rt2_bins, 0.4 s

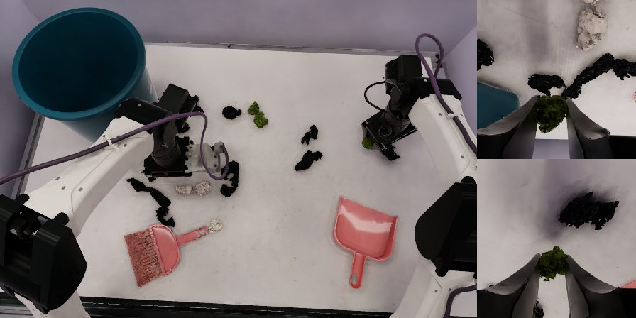R 467 -331 46, 13 -26 -96, -87 -49 2, 24. L 363 193 67, -1 0 -100, -100 -8 1, 27. Camera 147 2 763, 34 1 -94, 4 -100 1

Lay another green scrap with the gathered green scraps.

0 128 127 129 128 128 127 194 128 128 128 128 128 128 186
